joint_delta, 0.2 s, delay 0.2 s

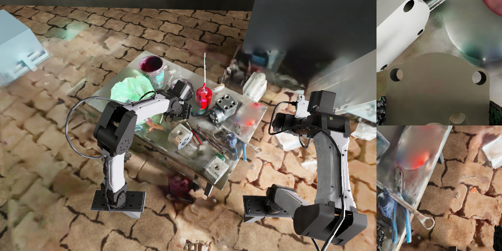R joints -13 61 66 -65 -8 -1, 249 -338 217, 52 4 -86, -14 -98 -12, 93. L joints -32 113 81 -33 -9 -21, 408 82 64, 44 -10 -89, -17 -99 3, 79. Camera -172 25 876, 53 1 -85, 3 -100 1

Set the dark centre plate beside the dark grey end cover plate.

R500500500500500500501 L493517525414431311458
